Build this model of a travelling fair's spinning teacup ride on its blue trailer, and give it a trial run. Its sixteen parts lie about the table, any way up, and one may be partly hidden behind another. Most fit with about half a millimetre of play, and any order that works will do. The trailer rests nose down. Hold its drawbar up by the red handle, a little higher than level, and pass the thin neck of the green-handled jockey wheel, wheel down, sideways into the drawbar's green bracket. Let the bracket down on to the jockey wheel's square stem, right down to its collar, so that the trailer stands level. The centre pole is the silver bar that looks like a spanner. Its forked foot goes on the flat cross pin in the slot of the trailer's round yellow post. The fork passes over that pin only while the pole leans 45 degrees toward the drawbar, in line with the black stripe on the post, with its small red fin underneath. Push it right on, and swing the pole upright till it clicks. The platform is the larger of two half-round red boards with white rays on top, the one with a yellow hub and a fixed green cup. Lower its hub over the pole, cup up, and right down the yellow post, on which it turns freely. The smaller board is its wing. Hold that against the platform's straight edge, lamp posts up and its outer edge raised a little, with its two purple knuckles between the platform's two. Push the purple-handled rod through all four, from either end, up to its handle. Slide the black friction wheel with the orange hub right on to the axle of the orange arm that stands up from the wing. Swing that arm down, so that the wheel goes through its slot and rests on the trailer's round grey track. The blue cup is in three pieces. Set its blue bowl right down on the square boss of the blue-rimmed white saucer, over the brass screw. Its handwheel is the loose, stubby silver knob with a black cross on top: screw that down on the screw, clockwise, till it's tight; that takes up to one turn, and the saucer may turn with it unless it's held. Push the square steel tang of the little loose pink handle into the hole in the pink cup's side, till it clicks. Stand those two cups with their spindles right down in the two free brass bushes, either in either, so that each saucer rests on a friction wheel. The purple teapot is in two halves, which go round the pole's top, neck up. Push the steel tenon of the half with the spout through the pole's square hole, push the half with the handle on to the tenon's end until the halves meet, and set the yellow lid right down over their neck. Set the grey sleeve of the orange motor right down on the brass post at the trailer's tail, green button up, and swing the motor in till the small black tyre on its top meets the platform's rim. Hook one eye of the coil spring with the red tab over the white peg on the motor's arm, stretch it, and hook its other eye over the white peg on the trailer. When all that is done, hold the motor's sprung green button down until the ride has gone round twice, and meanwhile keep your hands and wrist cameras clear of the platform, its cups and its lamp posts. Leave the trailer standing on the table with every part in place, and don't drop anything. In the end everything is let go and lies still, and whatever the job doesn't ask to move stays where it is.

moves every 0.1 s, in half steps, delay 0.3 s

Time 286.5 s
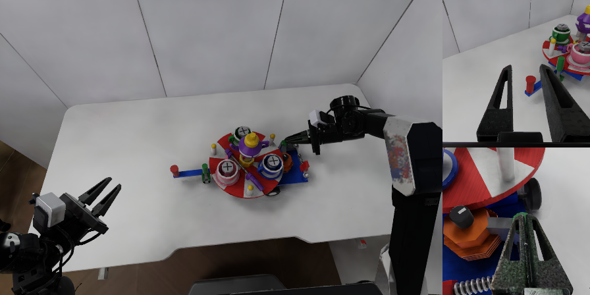C560 R551653346409541506507499600000 L442617295556500583583500444024

R500512498
R500512498
R500512498
R500512498
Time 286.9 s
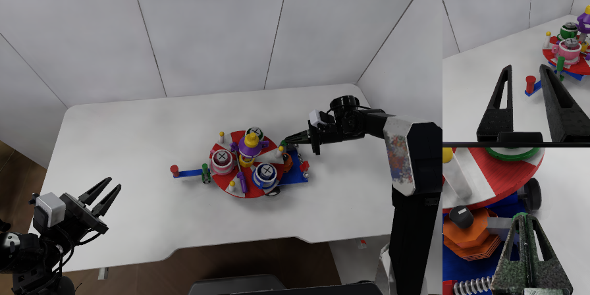C560 R551653346409541506507499600000 L442617295556500583583500444024

R500512498
R500512498
R500512498
R500512498
